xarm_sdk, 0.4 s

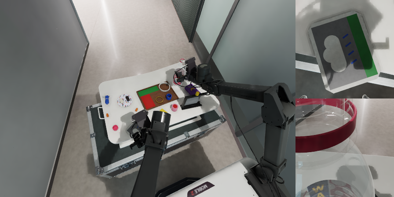R 625 -199 138, 93 14 -33, 15 -99 1, 64. L 339 150 131, 51 11 -86, 21 -98 0, 45. Camera 142 209 709, 52 -20 -83, -37 -93 0
right.set_servo_cartesian([624.8, -198.8, 138.2, 178.7, -70.8, 10.1])
right.set_gripper_position(615)
left.set_servo_cartesian([339.1, 150.5, 130.7, -179.8, -31.2, 11.8])
left.set_gripper_position(440)

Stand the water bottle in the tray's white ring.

right.set_servo_cartesian([626.8, -148.6, 180.3, 179.3, -74.7, 5.2])
right.set_gripper_position(515)
left.set_servo_cartesian([339.1, 150.4, 130.7, -179.8, -31.2, 11.9])
left.set_gripper_position(438)
